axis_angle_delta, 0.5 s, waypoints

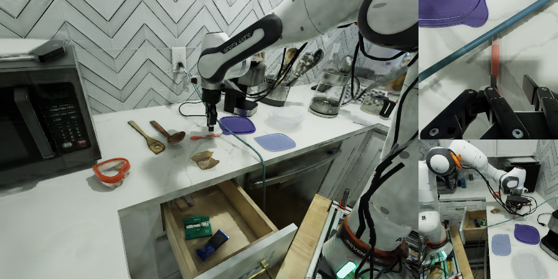R 584 -55 64, -2 -1 -100, -75 66 1, 40. Camera 137 527 468, 52 -67 -54, -77 -64 5

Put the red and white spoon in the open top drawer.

position: 1.3 -0.5 -4.9; rotation: 0.33 -0.71 0.62 1.5; gripper: 4.0
